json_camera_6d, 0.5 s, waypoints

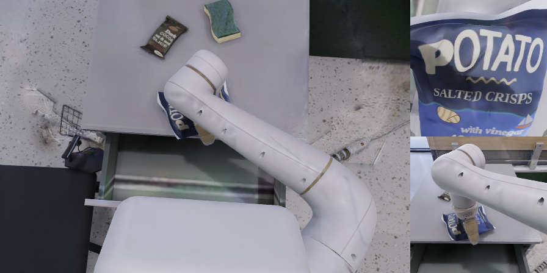R -20 -72 935, -3 12 99, -30 -95 10, 180. Camera 917, 0 -21 -98
{"arm": {"position": [-0.020, -0.072, 0.935], "rotation": [-0.953, 0.297, -0.068, -0.302, -0.948, 0.104], "gripper": 0.180}}

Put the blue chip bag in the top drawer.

{"arm": {"position": [-0.020, -0.071, 0.942], "rotation": [-0.952, 0.297, -0.068, -0.303, -0.947, 0.105], "gripper": 0.177}}
